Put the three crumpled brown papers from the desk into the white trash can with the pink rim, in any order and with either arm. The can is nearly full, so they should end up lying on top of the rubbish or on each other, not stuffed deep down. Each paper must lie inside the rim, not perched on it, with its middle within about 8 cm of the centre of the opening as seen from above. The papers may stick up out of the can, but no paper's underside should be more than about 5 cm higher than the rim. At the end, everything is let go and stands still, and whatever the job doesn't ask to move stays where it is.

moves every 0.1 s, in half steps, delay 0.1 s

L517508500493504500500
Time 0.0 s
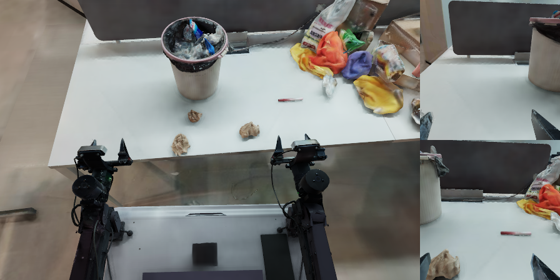C560 R563671356492501600600500508088 L410671352496500600600492504088

L536514500487510501500
L556524499476516503500
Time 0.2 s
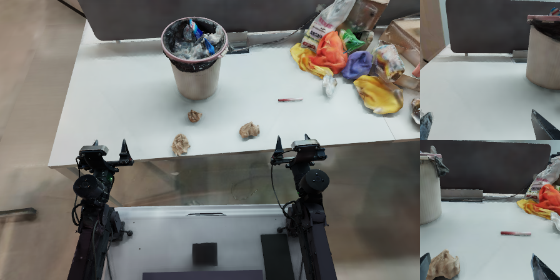C560 R563671356492501600600500508088 L413673352499503600600492501088

L569528498472518505500
L580538499466520508500
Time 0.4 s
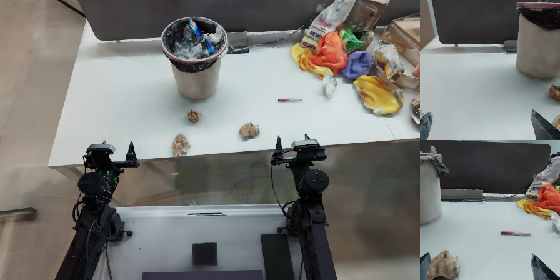C560 R563671356492501600600500508088 L419675352506512599600493495088

L585544502463522509500
L586544505463524509500
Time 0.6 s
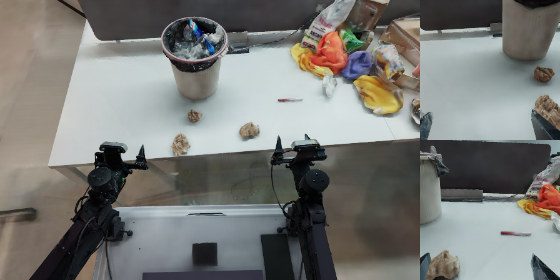C560 R563671356492501600600500508088 L428680351514525596599495487088

L588542506464524510500
L586542512467524509500
